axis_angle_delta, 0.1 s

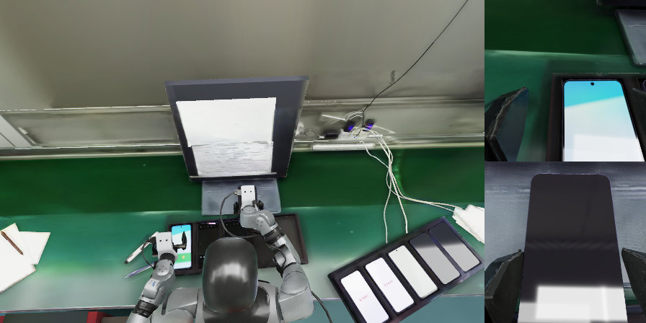R 385 -32 51, 67 2 -74, 4 -100 1, 76. L 256 242 76, 91 7 -42, 7 -100 0, 79. Camera -113 -19 1086, 56 1 -83, -1 -100 -2

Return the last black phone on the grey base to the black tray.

right position: -3.3 -0.8 1.4; rotation: 0.33 -0.85 0.41 4.6; gripper: 3.5
left position: 0.0 0.0 0.0; rotation: -0.52 0.19 -0.84 0.1; gripper: 8.0
